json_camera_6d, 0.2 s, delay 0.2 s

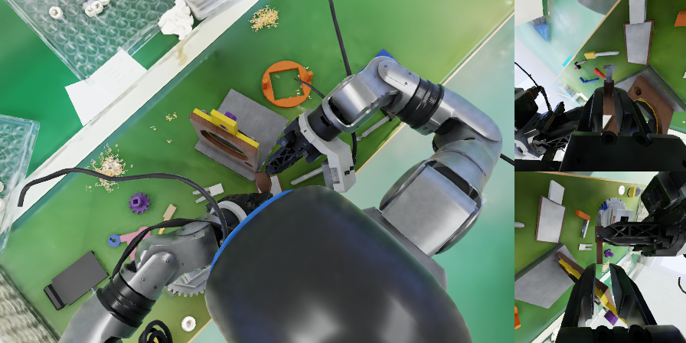R 26 -6 614, -60 53 60, -52 31 -80, 17. L 12 42 637, 53 -31 79, -82 7 57, 11. Camera 765, 0 -19 -98
{"right": {"position": [0.026, -0.006, 0.614], "rotation": [0.608, 0.789, -0.094, -0.521, 0.306, -0.797], "gripper": 0.017}, "left": {"position": [0.012, 0.042, 0.637], "rotation": [0.232, 0.949, 0.214, -0.818, 0.071, 0.571], "gripper": 0.011}}

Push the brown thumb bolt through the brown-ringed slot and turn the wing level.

{"right": {"position": [0.017, 0.000, 0.626], "rotation": [0.609, 0.788, -0.091, -0.531, 0.319, -0.785], "gripper": 0.016}, "left": {"position": [0.012, 0.042, 0.636], "rotation": [0.232, 0.949, 0.214, -0.818, 0.071, 0.570], "gripper": 0.000}}
